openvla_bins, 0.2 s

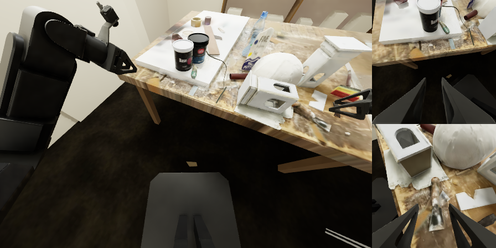R 594 -73 409, -40 -7 92, 79 -53 30, 61. L -193 -195 360, 38 -7 92, 82 49 -30, 32. Base. Camera 418, 0 -51 -86

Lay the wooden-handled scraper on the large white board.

133 134 132 125 127 126 157 128 128 128 128 128 128 83 128 128 128
